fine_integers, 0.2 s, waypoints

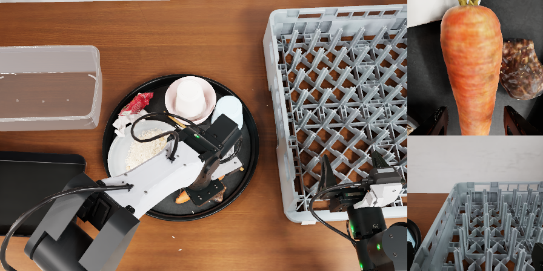R 245 -235 183, 100 7 -6, 7 -100 -4, 94. L 236 50 30, 1 -1 -100, -83 -56 -1, 44. Camera 24 43 888, 36 -1 -93, -2 -100 0
24535,-23509,18274,-22325,-437,-21018,9360,23641,5049,3041,-27746,14701,-227,4415

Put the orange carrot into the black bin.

24534,-23509,18285,-22321,-436,-21022,9360,23488,5352,2157,-27621,14621,191,4429
